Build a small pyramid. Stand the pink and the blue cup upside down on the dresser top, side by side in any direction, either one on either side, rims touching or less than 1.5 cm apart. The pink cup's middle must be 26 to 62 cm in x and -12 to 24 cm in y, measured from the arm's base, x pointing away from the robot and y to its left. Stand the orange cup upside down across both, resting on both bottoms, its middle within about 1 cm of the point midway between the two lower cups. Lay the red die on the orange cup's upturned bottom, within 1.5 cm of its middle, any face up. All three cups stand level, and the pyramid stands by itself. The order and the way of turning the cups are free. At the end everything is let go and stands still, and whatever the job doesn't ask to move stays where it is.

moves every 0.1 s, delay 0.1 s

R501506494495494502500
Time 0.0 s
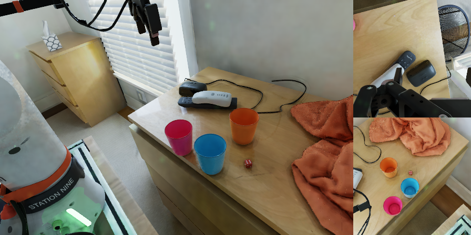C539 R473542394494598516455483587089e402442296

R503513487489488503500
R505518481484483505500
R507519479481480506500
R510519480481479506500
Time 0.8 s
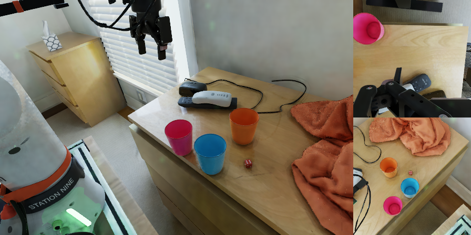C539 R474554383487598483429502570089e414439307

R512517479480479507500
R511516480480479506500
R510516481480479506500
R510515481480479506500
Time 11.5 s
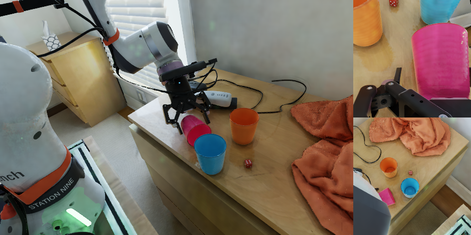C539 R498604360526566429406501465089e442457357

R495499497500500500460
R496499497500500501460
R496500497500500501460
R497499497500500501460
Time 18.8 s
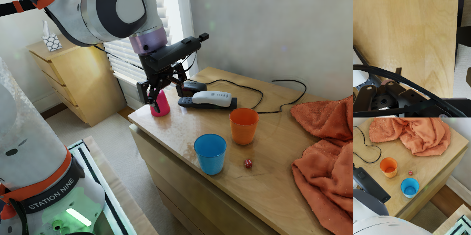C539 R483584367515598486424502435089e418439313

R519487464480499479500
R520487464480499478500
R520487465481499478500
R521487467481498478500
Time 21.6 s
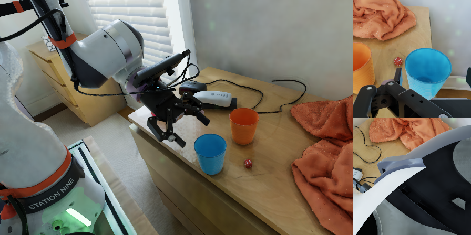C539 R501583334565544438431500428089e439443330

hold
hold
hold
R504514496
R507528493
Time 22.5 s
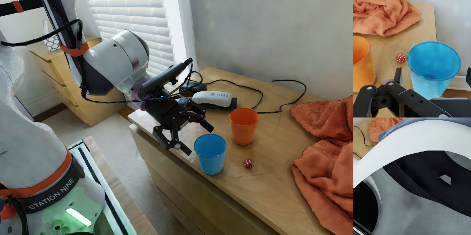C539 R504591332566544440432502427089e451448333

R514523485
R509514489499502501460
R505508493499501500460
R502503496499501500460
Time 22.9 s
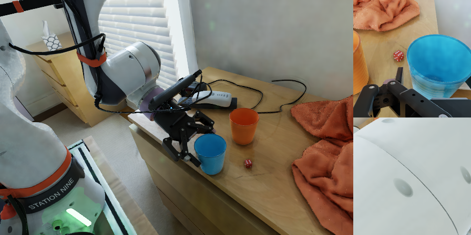C539 R507597328565545438431501428075e459452334

R501501497499500500460
R500490498506501506460
R500480499512502511460
R499475505518503516460
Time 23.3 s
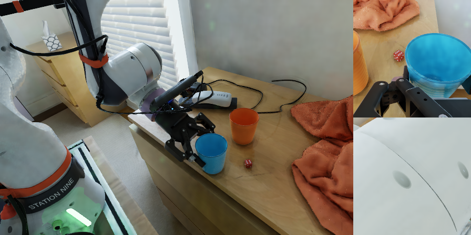C539 R508597329563548439430502428070e456450332

R497471511521502519490
R495470516522502519490
R493473520522501518490
R492480524522501517490
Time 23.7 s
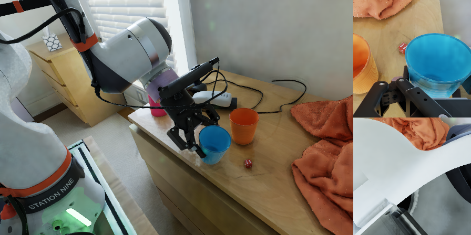C539 R508593334548571449426502433070e442443324

R491486526522501517490
R492492528522501518490
R493495529523500518490
R494497530524500518490
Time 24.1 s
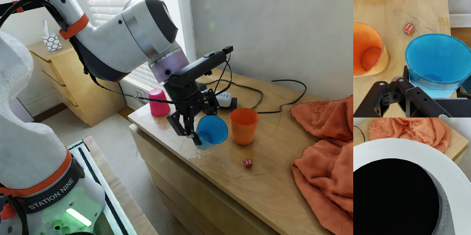C539 R506591341532588464423502436070e433440320

R495498530524500517490
R495499531524500516490
R496500533524500515490
R496504534524499515490
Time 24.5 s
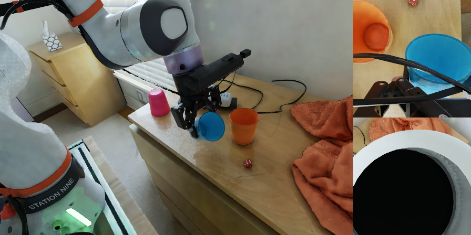C539 R504592349512598485420500440070e434440319

R497508533524499515490
R500514530523499515490
R504518527523500515490
R506515519517499511490
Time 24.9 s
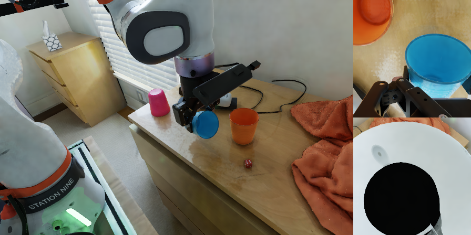C539 R501595357495600508418500443070e439441321

R508516513516499511490
R507514509516499510490
R507511507515500509490
R509506504511499506519
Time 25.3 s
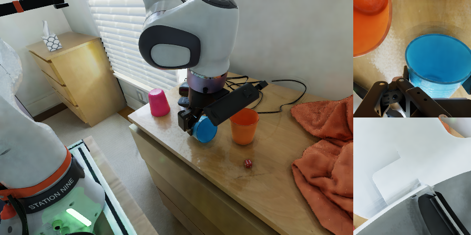C539 R500601359483596521418498444070e447444323

R510502504507499502519
R508499505498499495519
R506498506490498489512
R505498505483498485500
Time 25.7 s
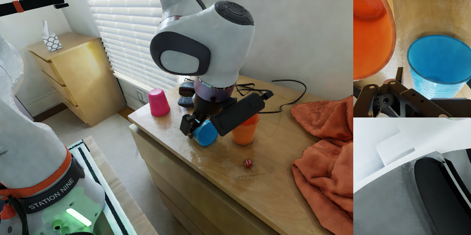C539 R502603359482596521418497443089e450446325

R501498505479499482500
R499496504478500481500
R499495502479501480500
R501493501479501479500
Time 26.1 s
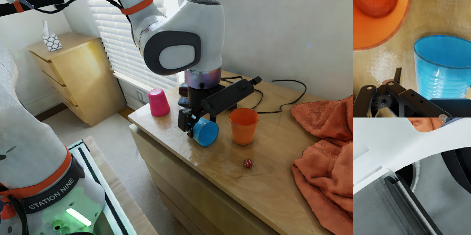C539 R502605360496600497419495442089e449446328

R502492501479501479500
R503492503478501478500
R502493504477501478500
R505493505476501478500
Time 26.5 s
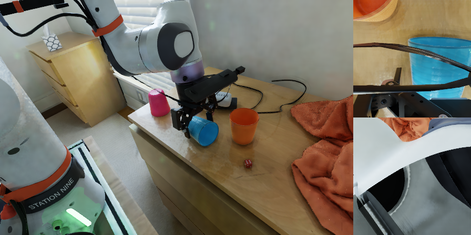C539 R501605359511597479419496442089e447446331

R508495507476501479500
R509497508477500480500
R509500507477500481500
R508501508477500482500
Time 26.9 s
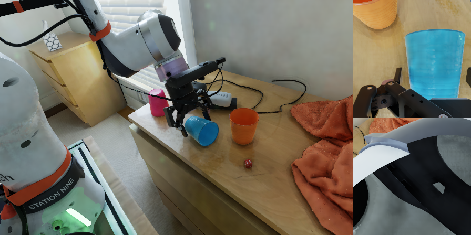C539 R501603359531582453418499443089e444449341

R506502508477499482500
R505502509484499487500
R505503509491499492500
R505501507496499496500
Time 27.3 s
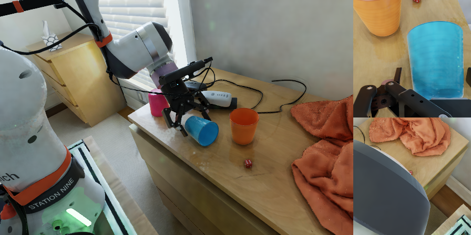C539 R501605360542567439418499443089e444454351

R506497504
R504495503
R502495503
R501496503
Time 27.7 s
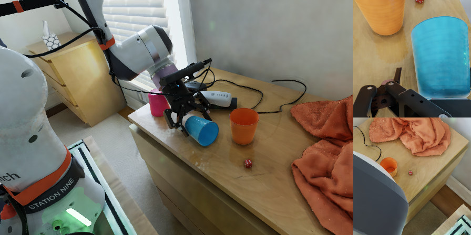C539 R502605360543566438418499443089e445456354

R500496502
R499497502
R499497501
R499498500
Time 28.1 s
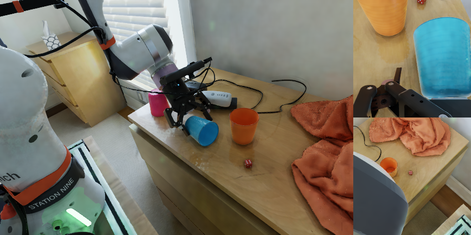C539 R502604361543565438418500443089e444455354

R499498500
R499498499
R499498499
R499499498
R499500498
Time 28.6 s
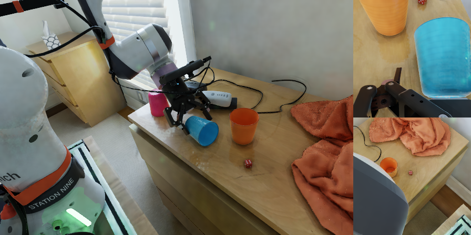C539 R502604361544565438418500442089e444455353

R499500498
R499500498
hold
hold
hold
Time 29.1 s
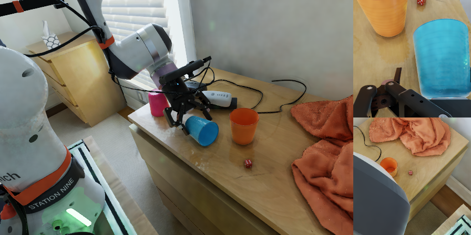C539 R502604360544565438418500443089e444455353

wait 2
R496501498
R493501496
R493501496501500500460
R495500498501500500460
R498500500501501500460
R500501501501501500460
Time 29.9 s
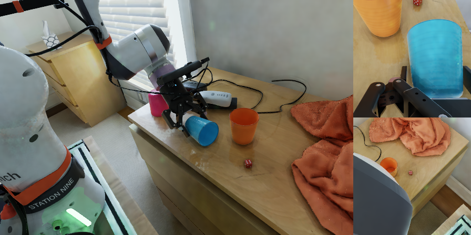C539 R500604359543565438418500442066e443454353

R500501501501501500460
R500501500501501500460
R498490502507500505460
R497479504514500511490
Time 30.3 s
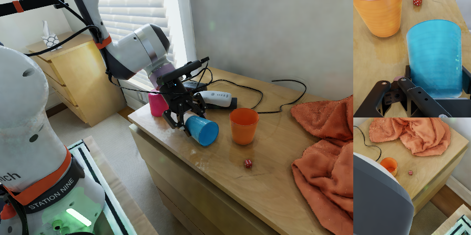C539 R501603360543566438418500443066e443453350

R493474507519499516490
R490471508522499519490
R486473510523498520490
R483478512523497520490
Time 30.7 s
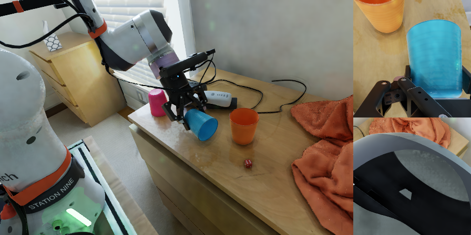C539 R499597363532582452418499443066e441447338

R481483514523497520490
R481487515523496520490
R482489516523496519490
R484490517523496518490
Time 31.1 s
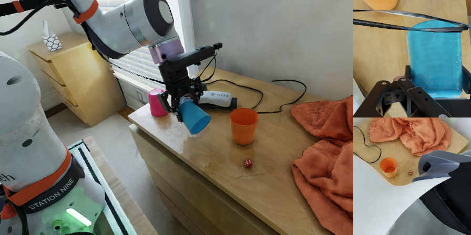C539 R494593367515595472419495441066e437442326

R486491517523496518490
R487492517523496517490
R489493517523496517490
R489493519523496516490
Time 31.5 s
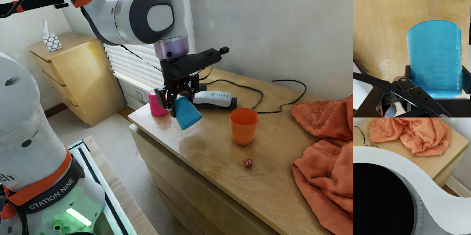C539 R488591371496600494421493439066e435441320

R489494520524496516490
R488494520523496516490
R487495519523496516490
R489495521523496517490
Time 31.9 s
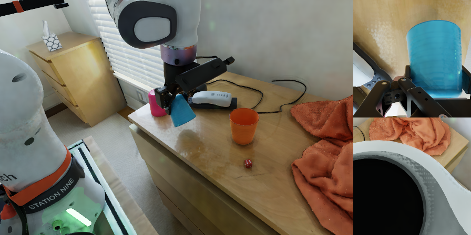C539 R483591375479596516423493437066e435441319

R492496523523496517490
R495499523523496517490
R499504522523496516490
R501508520523496516490
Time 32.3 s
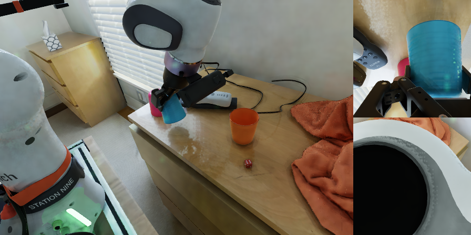C539 R477589381461584537425494434066e438442322

R505513517520497514490
R508515514517498511490
R510516512513498508490
R510516511509498504490
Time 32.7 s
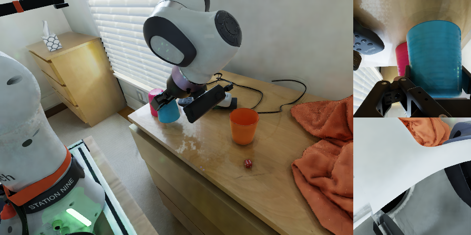C539 R474591384449571549427494432066e445445330

R510515510506499502490
R509513511504499500490
R507512511504499500490
R507510510503499499490
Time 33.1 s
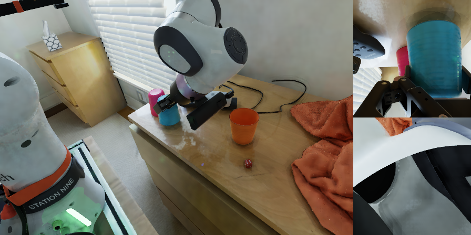C539 R475594384447569550427494431066e448448335

R507508509503499499490
R508506508503500499490
R508505508503500499490
R508505507503500499490
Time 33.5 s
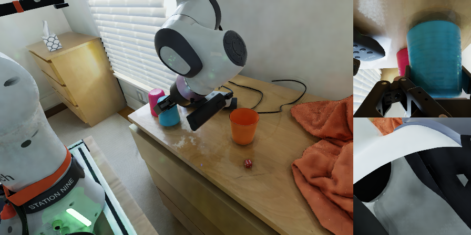C539 R474595385447568550428494431066e449448336

R508505507503499499490
R507505505
R505504503
R503502501
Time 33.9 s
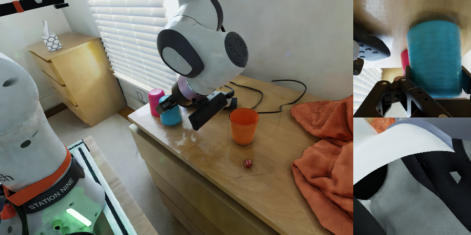C539 R476596387447568551428496431066e450449338

hold
hold
R499498500
R499498500
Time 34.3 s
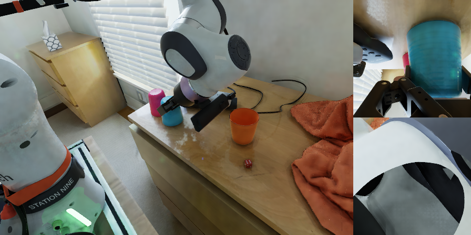C539 R477596387447568551428497430066e451450339

R499498500
R499498500
R499498500
R499498500
R499498500
R499498500
R499498500500501500523
R499498500500501500523
R499498500500501500523
R499498500500501500516
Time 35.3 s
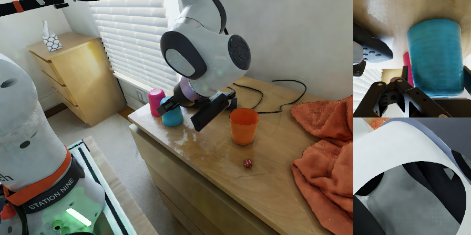C539 R477596387447567552428497431077e451450338

R500490498498500498507
R502482496496500496500
R506476493491499490500
R509473489486498484500
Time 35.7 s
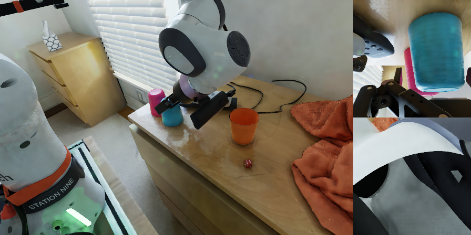C539 R477593387449569551428498431089e448447334

R512473487482497480500
R514473486482498478500
R517477485482498477500
R519482483482498477500
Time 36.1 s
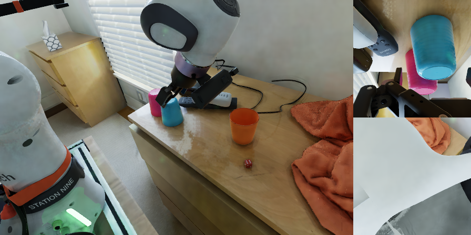C539 R482586383463586536431500428089e439442322

R522487482482498477500
R523491482482498477500
R526494483482498476500
R527495482483498476500
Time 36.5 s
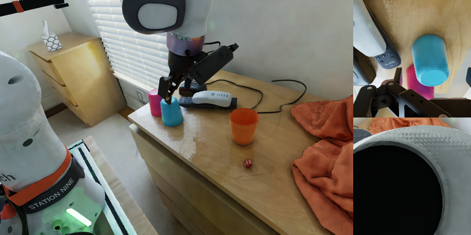C539 R489582378482597518433502425089e432440314

R528496482483498476500
R529497483484498477500
R529497484484498477500
R529498485484498477500
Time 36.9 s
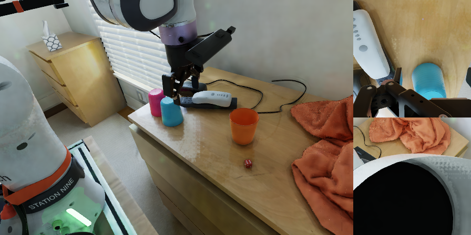C539 R497581372505600500437503423089e429439312

R529498486484498477500
R529498487484498477500
R529499488485498478500
R529500488484498478500
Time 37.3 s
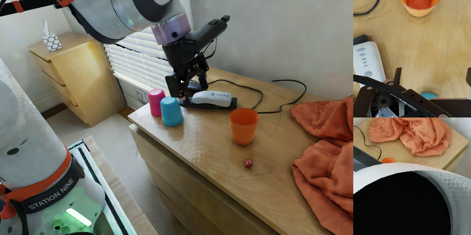C539 R504579366529594484440505420089e427439314

R531501488483498479500
R533501490483498478500
R534502492483497478500
R534504493483497478500
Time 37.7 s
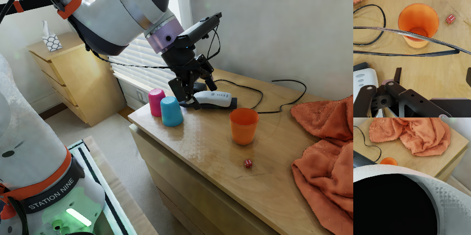C539 R512578359549582469443504418089e429440317

R526506499488498485500
R524508502489498486500
R523508503490498487500
R523508503490497486500
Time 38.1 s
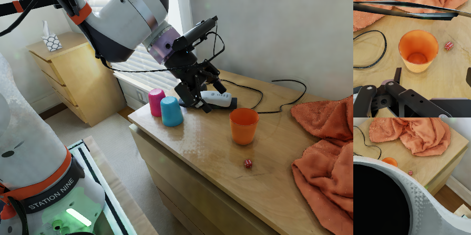C539 R518578355561568460444502417089e433441322

R517509506493497490500
R514511508495497492500
R512512509496497493500
R512512509496497493500
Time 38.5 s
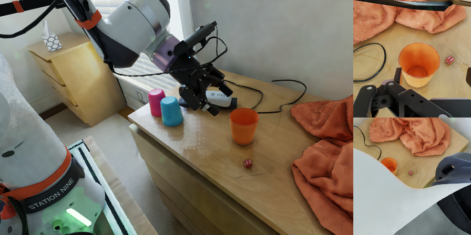C539 R521579353567560456445500416089e437442326

R511513509496497493500
R511514510496497493500
R510514510496497494500
R508512511497498495500
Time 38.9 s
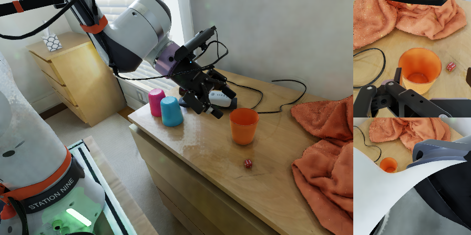C539 R523580352570555454446500416089e440443329

R506511512499498497500
R505509513500498497500
R505507513500497498500
R505506513500497498500
